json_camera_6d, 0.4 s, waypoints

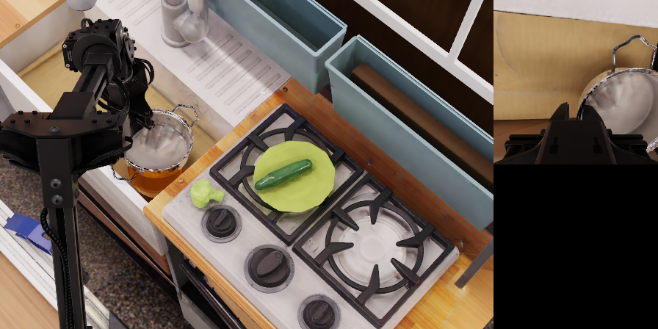R -158 -54 995, 3 59 80, 77 50 -40, 17. Camera 838, 0 -43 -90
{"arm": {"position": [-0.158, -0.054, 0.995], "rotation": [0.638, -0.630, 0.443, 0.769, 0.500, -0.398], "gripper": 0.017}}

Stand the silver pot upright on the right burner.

{"arm": {"position": [-0.154, -0.056, 0.993], "rotation": [0.626, -0.646, 0.437, 0.779, 0.485, -0.398], "gripper": 0.000}}
